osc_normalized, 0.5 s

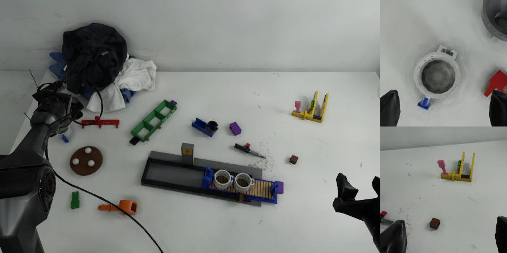R 235 -324 263, 90 -12 -41, -12 -99 1, 63. L 515 430 85, 34 36 -87, 73 -69 0, 66. Camera 18 25 774, 57 0 -82, 0 -100 0

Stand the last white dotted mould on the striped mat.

[0.000, 0.000, 0.000, 0.000, 0.000, 0.000, -0.28, 0.006, 0.009, -0.030, 0.003, -0.001, 0.008, -0.34]
